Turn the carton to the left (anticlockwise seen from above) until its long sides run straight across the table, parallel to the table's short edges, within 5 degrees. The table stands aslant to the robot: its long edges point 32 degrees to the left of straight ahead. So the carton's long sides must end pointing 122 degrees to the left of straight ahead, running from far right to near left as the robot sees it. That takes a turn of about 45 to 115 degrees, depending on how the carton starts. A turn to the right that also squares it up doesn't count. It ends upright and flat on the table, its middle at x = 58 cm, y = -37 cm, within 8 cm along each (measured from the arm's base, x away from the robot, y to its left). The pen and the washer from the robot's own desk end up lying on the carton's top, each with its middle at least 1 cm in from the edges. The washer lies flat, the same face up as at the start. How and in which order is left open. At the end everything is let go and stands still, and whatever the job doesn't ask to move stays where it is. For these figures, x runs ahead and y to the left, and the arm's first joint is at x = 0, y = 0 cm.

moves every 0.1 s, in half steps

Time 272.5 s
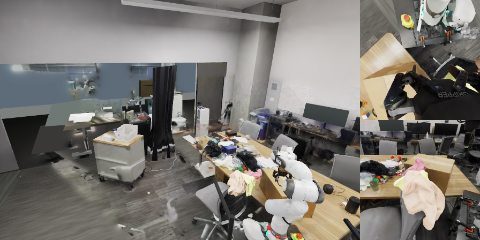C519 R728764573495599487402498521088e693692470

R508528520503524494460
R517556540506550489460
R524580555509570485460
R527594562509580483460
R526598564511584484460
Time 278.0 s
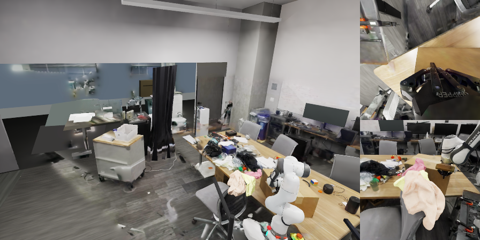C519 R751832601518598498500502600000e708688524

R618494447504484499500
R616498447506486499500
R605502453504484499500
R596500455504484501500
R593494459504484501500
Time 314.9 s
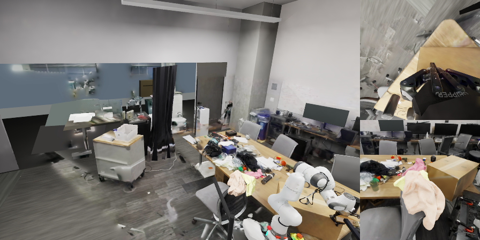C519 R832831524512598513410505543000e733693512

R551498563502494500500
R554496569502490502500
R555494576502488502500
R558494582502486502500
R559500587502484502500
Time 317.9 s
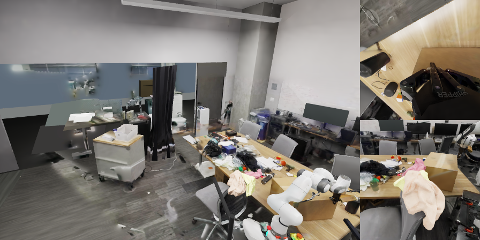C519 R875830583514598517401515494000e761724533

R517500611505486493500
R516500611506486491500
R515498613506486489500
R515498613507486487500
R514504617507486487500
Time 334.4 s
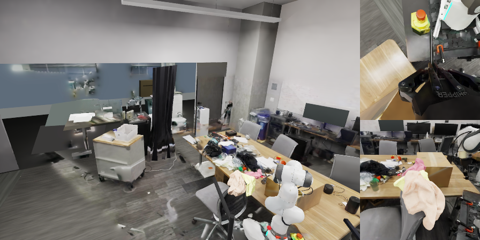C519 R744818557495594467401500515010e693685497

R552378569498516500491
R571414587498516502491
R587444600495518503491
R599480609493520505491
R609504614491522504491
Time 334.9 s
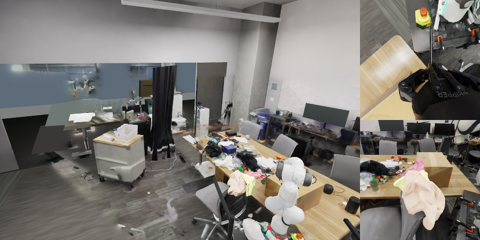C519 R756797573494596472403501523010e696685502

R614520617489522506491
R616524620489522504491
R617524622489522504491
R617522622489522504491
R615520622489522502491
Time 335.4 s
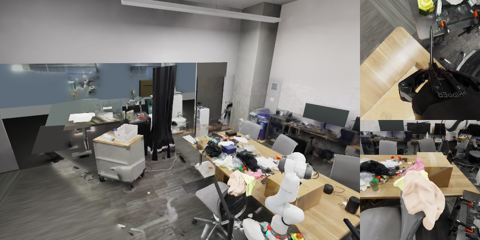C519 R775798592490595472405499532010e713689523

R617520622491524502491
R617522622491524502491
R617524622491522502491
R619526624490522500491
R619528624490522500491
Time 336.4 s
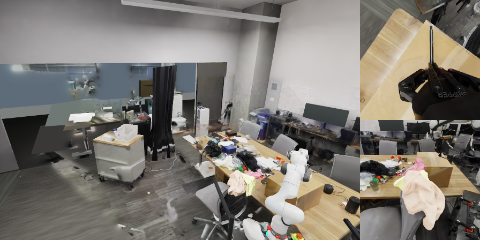C519 R807805626482594472413498548010e741721556

R520562524494508497491
R512546514494506497491
R508534510494506497491
R509526508495506495491
R509522508495506495491
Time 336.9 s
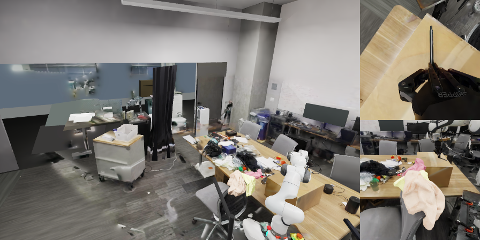C519 R808809628482594472413498549010e743726558

R507524507495506495491
R507526507494506497491
R505526505494506497491
R505526505494506497491
R505526505494506497491
R505526505494506497491
R505526505494506497491
R505524505494506497491
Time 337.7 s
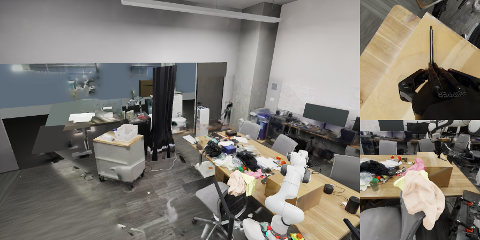C519 R809810629482594472414498550010e743727559

R504518503494504497491
R502510502
hold
hold
R500496500
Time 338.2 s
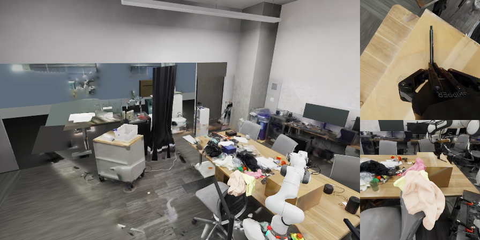C519 R809812629482594471414499551010e744729560

hold
hold
hold
hold
hold
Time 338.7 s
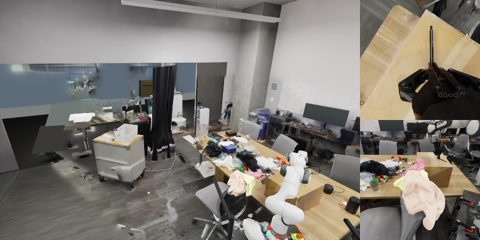C519 R809812629482594471414500551010e744729560

hold
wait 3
R502506498
R503512496
R503514496
R502518498
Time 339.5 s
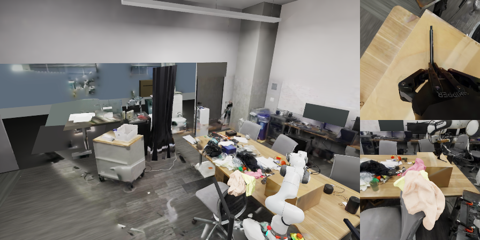C519 R809813629482594470414500551010e744730561

R502520498
R502516500
R504516501
R504516503
R504518503
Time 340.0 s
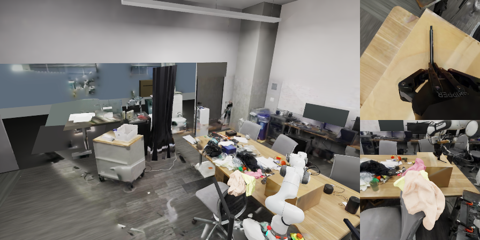C519 R809815628482593469414500551010e744731561

R506520503
R506520503
R506522503
R504522503
R504522503
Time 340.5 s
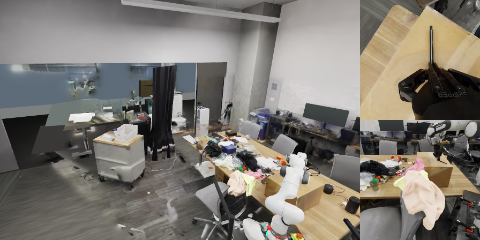C519 R809817628482593469414500551010e744732561

R504522501
R502522500
R504526501
R504530501
R500500500500500500491
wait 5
R500500500500500500526
R500500500500500500526
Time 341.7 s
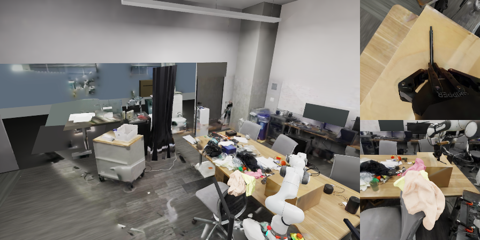C519 R809818628482593469414500551015e744732561

R500500500500500500525
R500502500500500500516
R500500500500500500507
hold
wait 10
R500468500502492500500
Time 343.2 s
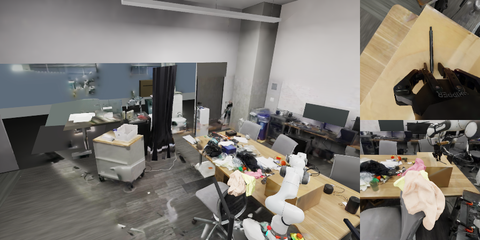C519 R809817629482593469414500552035e744731561

R500434500502486502500
R468420486507458503500
R438416472513432507500
R393440451517412509500
R358464432519402510500
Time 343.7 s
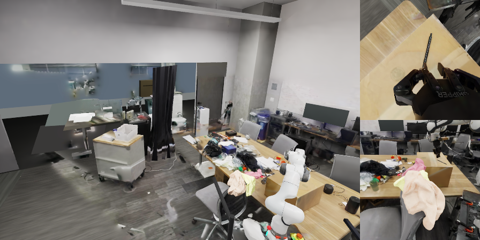C519 R804805631488595472403495524035e739721557

R333484413517398509500
R312510385512396510500
R300540362508394512500
R297562349508392512500
R296568343506394511500
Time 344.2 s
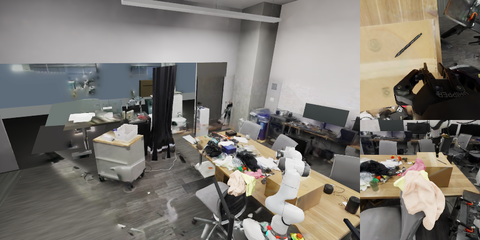C519 R777798627499598482408492461035e721697539

R302564342508396510500
R316548357513398509500
R329522382521398508500
R336504398526400511500
R341496407528402512500
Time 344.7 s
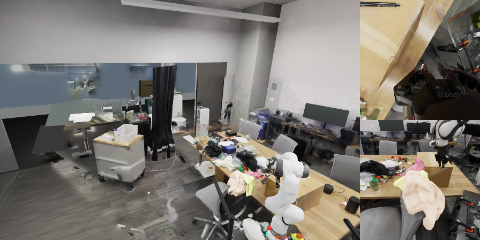C519 R744805609501599487452489413035e703686517

R344496409526402511500
R346498412527402509500
R347502414521402508500
R349504416517404505500
R351504419513404505500
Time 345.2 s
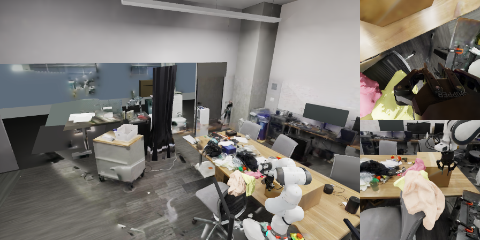C519 R715804596501600495513495401035e691686494

R352504423513404505500
R352504423511404506500
R354506421509404506500
R355506419505404505500
R355506419505402505500
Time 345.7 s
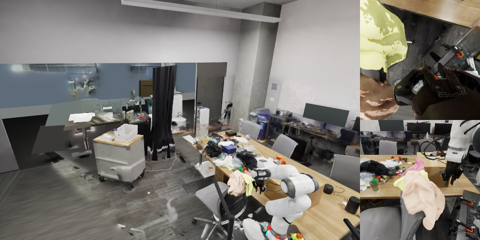C519 R686803586502600498569497427035e693689477

R354506421503402507500
R356508422503402507500
R358508424501404506500
R360510424499404506500
R364518421499404506500e563496520
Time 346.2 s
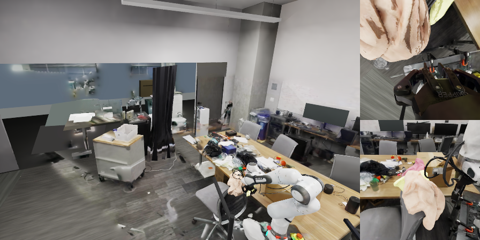C519 R658803574503600500598497482035e702691473

R367526420497404506500e559488544
R373546417497420507500
R381564418497434507500
R400586416497448507500
R411604410497456507500e479472590
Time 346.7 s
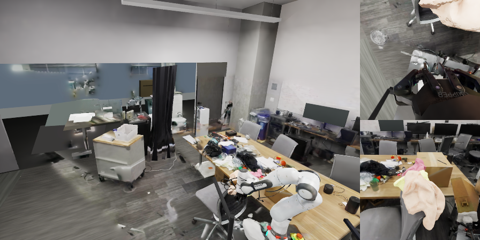C519 R636808559502600501597498526035e708689480

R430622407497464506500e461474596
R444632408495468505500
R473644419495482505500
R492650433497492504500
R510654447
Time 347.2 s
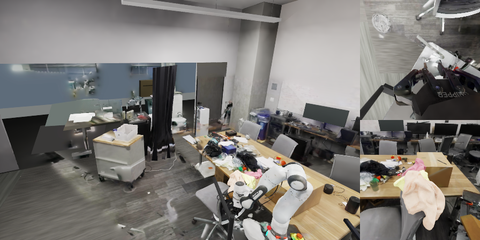C519 R624831543500600500589500545035e696685499

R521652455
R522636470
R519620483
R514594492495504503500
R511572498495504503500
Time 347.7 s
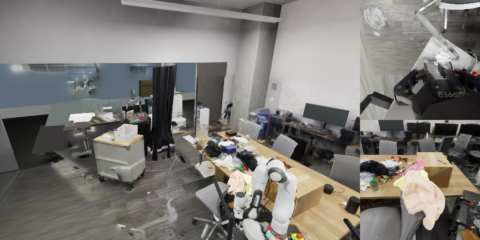C519 R627852538501600501589499546035e677688518

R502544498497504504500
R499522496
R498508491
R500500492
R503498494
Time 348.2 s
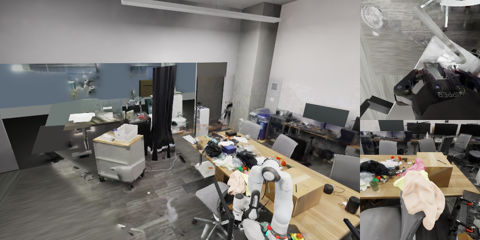C519 R626857539501600499590499544035e670692524

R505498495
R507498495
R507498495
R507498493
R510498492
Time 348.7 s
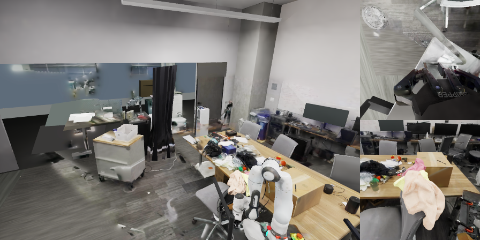C519 R626857539501600500590499544035e670692524

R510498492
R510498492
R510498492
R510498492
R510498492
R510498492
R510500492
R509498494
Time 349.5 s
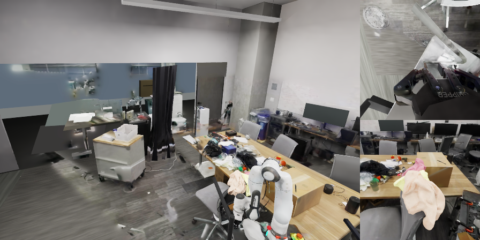C519 R626857538500600499590501544035e670692524

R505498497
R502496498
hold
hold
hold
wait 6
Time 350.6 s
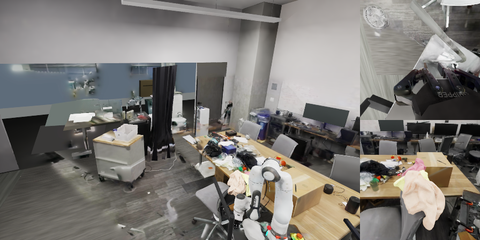C519 R627857538499600499590501544035e670692524

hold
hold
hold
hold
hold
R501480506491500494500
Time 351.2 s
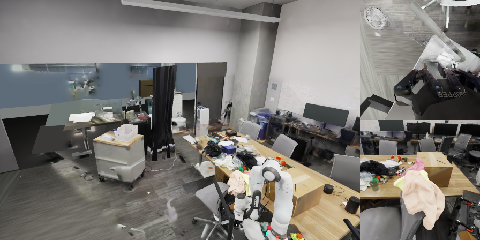C519 R627857538499600499590501544035e671691523

R502460513483500491500
R516450536474500487500e564476475
R527442560467498483500e564476475
R545452564468496486500e553482480
R555466555473496491500
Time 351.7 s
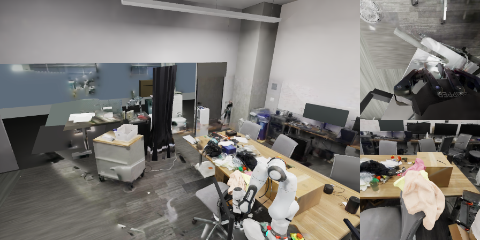C519 R632850545507599487590499543035e679688521

R563490524480496496500
R565506498486496499500
R550518481490496500500
R539524475494498501500
R521528477
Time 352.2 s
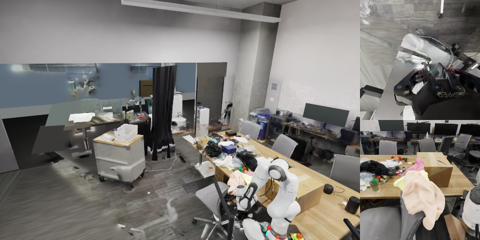C519 R644852547510598482590499543035e682688521

R510530481497498504500
R501532484495496503500
R496534487495498503500
R492528490493500505500
R489522492493502505500e502514553
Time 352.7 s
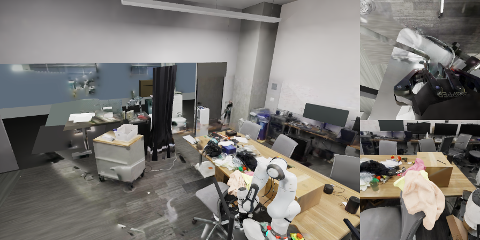C519 R646855545510598483590499544035e682689525

R487514493495502503500e504512542
R486510497
R484508497
R482508497495500505500
R481508494495500505500
